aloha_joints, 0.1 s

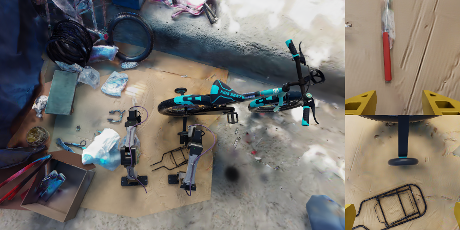R joints -13 76 97 -84 -7 -12, 268 -223 305, 46 2 -89, 1 -100 -1, 93. L joints -1 113 84 -33 0 -2, 477 171 86, 47 -2 -88, 1 -100 2, 41. Camera -23 4 1699, 31 -8 -95, -4 -100 7
[-0.017, 1.965, 1.465, -0.582, 0.006, -0.038, 0.44, -0.226, 1.327, 1.685, -1.467, -0.119, -0.209, 1.00]

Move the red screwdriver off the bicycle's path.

[0.010, 1.954, 1.475, -0.552, -0.031, -0.055, 0.44, -0.226, 1.327, 1.685, -1.467, -0.119, -0.209, 1.00]
